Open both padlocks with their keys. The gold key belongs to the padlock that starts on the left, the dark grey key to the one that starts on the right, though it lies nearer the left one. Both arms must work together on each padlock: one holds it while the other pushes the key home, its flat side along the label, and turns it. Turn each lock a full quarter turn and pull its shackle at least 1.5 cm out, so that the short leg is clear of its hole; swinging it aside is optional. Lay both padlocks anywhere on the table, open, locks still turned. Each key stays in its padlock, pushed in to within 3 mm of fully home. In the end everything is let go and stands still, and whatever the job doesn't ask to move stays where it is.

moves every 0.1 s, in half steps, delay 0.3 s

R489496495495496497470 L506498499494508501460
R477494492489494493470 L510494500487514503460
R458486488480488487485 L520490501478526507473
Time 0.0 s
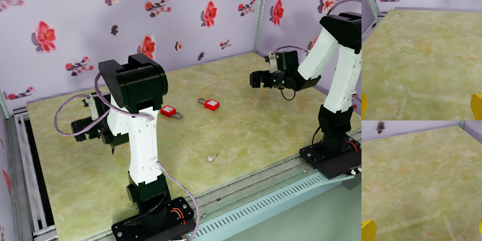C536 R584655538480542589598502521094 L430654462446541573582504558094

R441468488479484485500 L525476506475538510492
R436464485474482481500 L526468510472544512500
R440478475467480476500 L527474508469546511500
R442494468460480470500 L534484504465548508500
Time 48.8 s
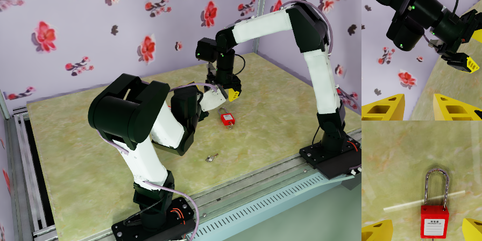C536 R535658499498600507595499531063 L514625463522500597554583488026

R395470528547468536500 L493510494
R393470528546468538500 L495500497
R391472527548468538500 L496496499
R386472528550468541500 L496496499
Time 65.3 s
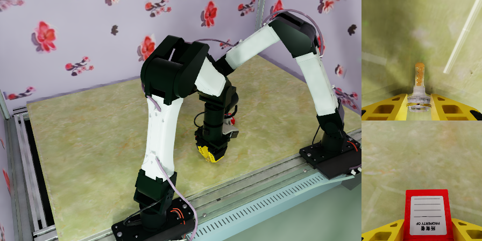C536 R500658520448564557573498568038 L524674439499600499570500428021

L498496493
L498496493
L498496493
L499496494
L499496494
L497496495
L499496496
L499496496
L499496498
L499496498
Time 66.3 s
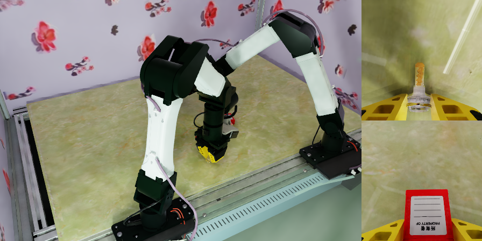C536 R500658520448564557573498568038 L524674439500600499570500428021

L499496498
L499496498
L498496500
L498496500
L500496502
L499496504
L501498504
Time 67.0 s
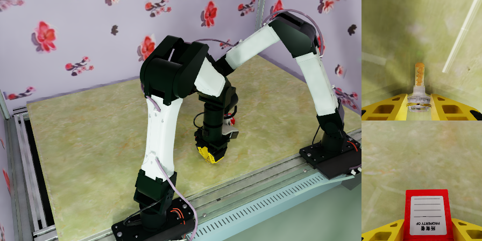C536 R500658520448564557573498568038 L523674438500600498570499428021

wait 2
R502494492494498509490 L501482504
R504488484486498515490 L501466504
R507478473477496525490 L501438504
R504454468470496538490 L504414509
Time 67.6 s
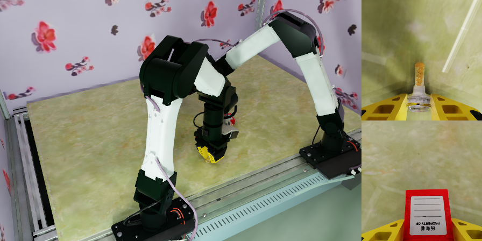C536 R500658520449564557573498568038 L523674438499600498570499428021

R497446479479496538490 L502432507
R491436479475496543490 L488442516514508503490
R490438475472496547490 L473452526525516508490
R494440466466494549490 L463448543538522511490
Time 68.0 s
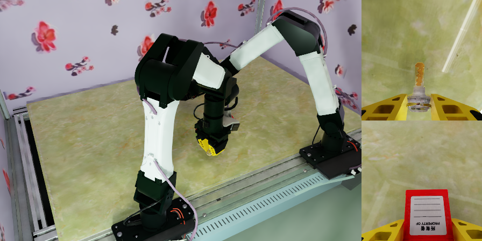C536 R504659515445567549573510568038 L524663439501600501570500428021

R494434464463492551490 L454446555546526513490
R492430463463490553490 L449454560550528516490
R491426461462488555490 L446460569554528515490
R492426457462488555490 L448462578556528514490
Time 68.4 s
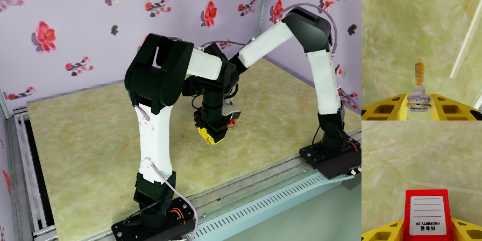C536 R506655511435565539570532564038 L521654441501599513564510424021

R492426455461486552490 L451458585561530513490
R492424455461484552490 L452456589563530513490
R492420455461482552490 L454454590563530511490
R495418453461482552490 L455452592565530512490
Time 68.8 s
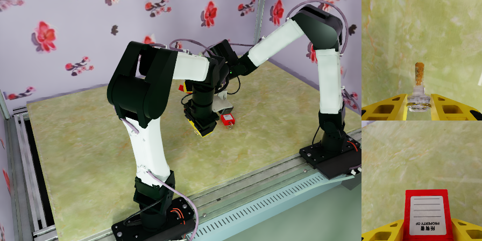C536 R508650505423558526561556556038 L513649446500594533553528420021

R498418450461480552490 L459450593567530512490
R500416449461478550490 L463448594568532510490
R500414449461478550490 L467442595568532510490
R502412449462476548490 L471438596570534509490
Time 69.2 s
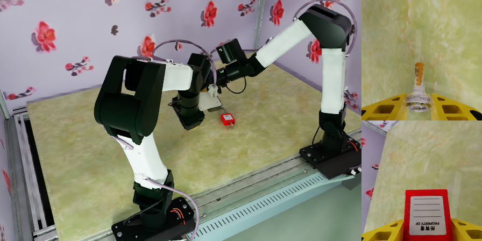C536 R509645499413547513548576544038 L504647454501584554541549423021

R504410448462474548490 L477434595572536507490
R509410445462472546490 L482430592574536508490
R514410444462472546490 L486422591577538506490
R513414447467474542490 L490418592576538508490
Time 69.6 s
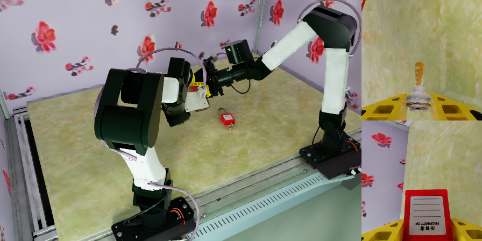C536 R510640493406533499532591527038 L496645462505571571530566431021

R511418453472474539490 L493420591576538508490
R508428467484480531490 L498426586576538510490
R508442477494484523490 L501424581576536510490
R508458485500488516490 L508416578580536511490
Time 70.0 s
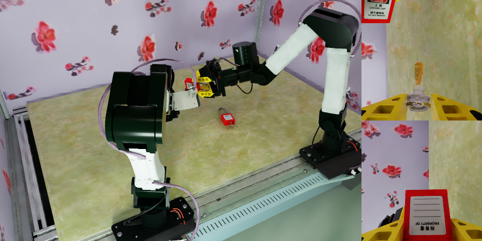C536 R512633486403518487517598509038 L491641471515551584521582447021

R509468490503490513490 L512408577580534511490
R509470490505492512490 L512416554568526510490
R508472492505492512490 L511414548563522511490
R506476493506494510490 L510410546561520511490
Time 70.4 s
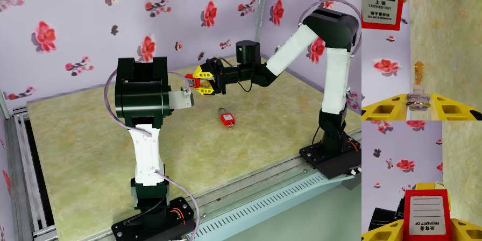C536 R512630485402512483511599505038 L491640482528531591513592464021

R503482495504496507490 L508420545557516510490
R503490497 L505428540551514508490
L501434529543510508490
L500438527539508507490
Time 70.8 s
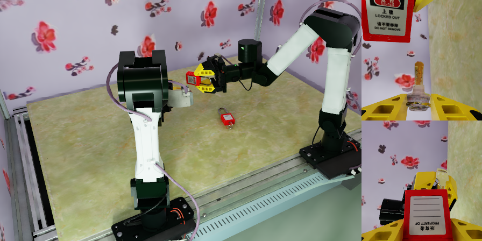C536 R512626484402508480507600507038 L494635487537516591509597479021

R500504502 L498444524537506507490
R500504502 L500452527535506506490
R500504502 L500456525534506506490
R500504502 L500454525534504506490
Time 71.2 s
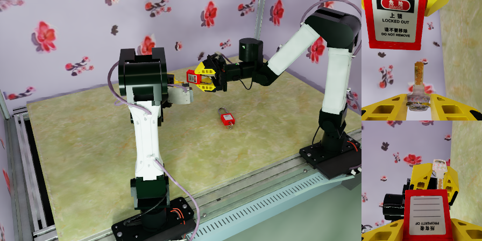C536 R513625483402507479505600508038 L496631490542507591507599489021

R500504502 L498456518531504507490
R500504502 L497462514527502507490
R500504502 L495466511523500506490
R500504502 L495470511521500505490
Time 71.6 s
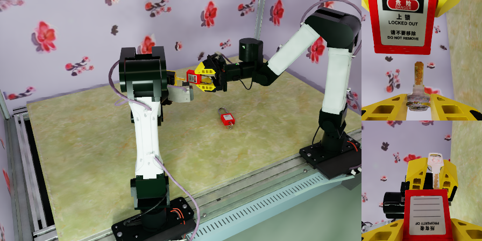C536 R513625483402507479505600508038 L496630492544502590507600495021

R500504502 L493472511519500505490
R500504502 L493472511519500505490
R500504502 L494474509519498505490
R500504502 L495476505516498502490
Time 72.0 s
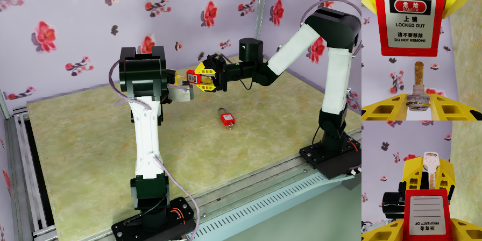C536 R513625483402507479505600508038 L497629492545500589506600497021

L496478501514498501490
L496480501510498500490
L496488501506498501490
L498496501
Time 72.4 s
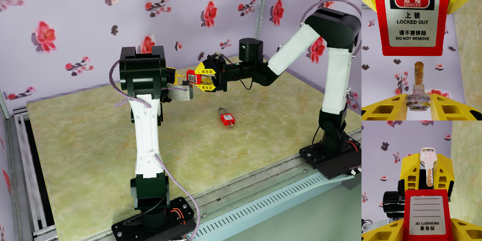C536 R513625483402507479505600508038 L496627493545496589505600502021

hold
hold
hold
L500508502
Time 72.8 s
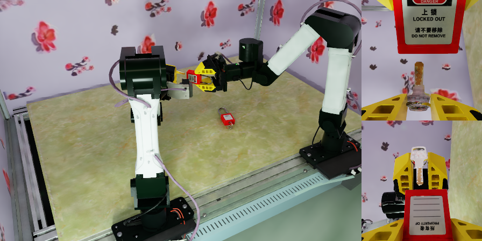C536 R513626483402507479505600508038 L496625494545493589504600506021

L501514504
L503514505
L506510501
L511502497
L509498496
L507500498
L505500497
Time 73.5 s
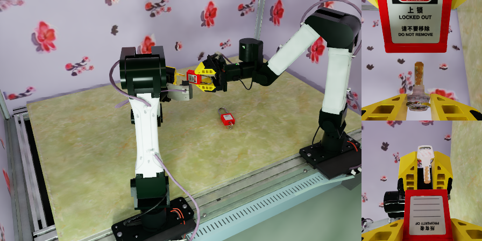C536 R513626483402507479505600508038 L496627494545494589504600505021

L505500497
L505500497
L505500497
L505500497
L505500497
L503500497
L503502497
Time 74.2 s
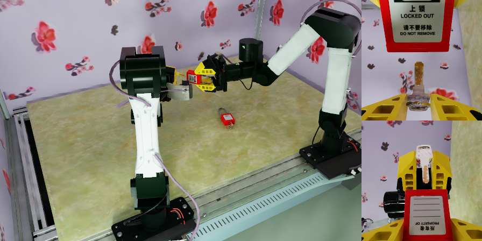C536 R513626483402507479506600508038 L496627494544494590504600505021

L503502497
hold
hold
hold
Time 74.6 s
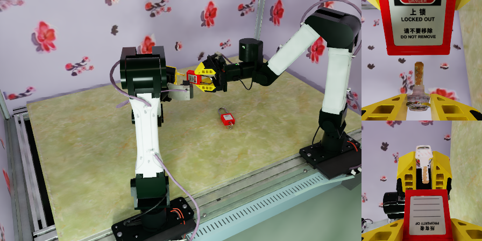C536 R513626483402507479506600508038 L497627494544494590504600505021

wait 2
L502498499
L509498496
L514498493
L516496492
L514490491
L513486491
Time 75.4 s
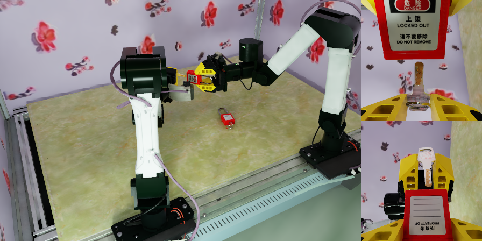C536 R513626483402507479506600508038 L498628493544495590504600504021

L517484490
L516484492
L516484492504506499490
L516484492504508499490
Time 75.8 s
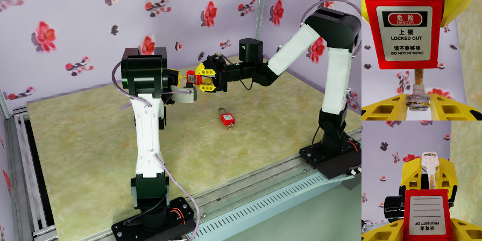C536 R513626483402507479506600508038 L498629493541496591504600503021

L518484492504508499490
L518484492504508499490
L516484494504508499490
L516484494504508499490
